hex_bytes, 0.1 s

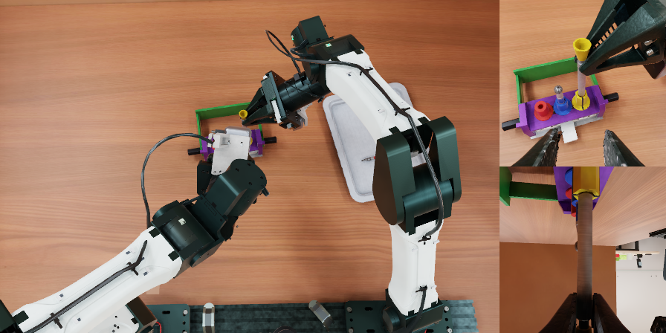R -16 747 356, -82 52 -23, 26 -1 -97, 8. L -36 718 269, 14 58 80, 99 0 -16, 27. Camera 892, -2 95 33, 100 2 0

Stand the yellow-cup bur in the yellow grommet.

808801800800800800FFF800800800800800800B08
